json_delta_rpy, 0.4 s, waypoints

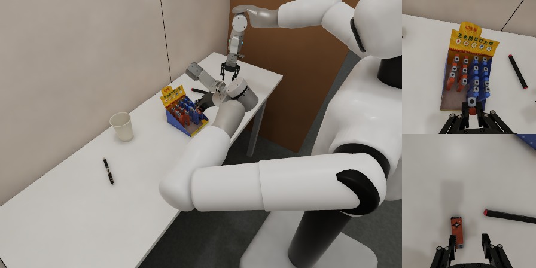R 568 -273 117, 2 17 -99, 86 50 11, 39. L 507 23 186, 77 -14 -62, 6 -95 29, 12. Camera 64 535 750, 44 -51 -74, -77 -64 -1

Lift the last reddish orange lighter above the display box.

{"right": {"position": {"x": 5.7, "y": -32.8, "z": -24.7}, "rotation": {"roll": -6.3, "pitch": -0.1, "yaw": -0.3}, "grip": 0.55}, "left": {"position": {"x": 9.7, "y": 5.9, "z": -0.8}, "rotation": {"roll": 7.9, "pitch": 2.9, "yaw": -2.1}, "grip": 0.00}}
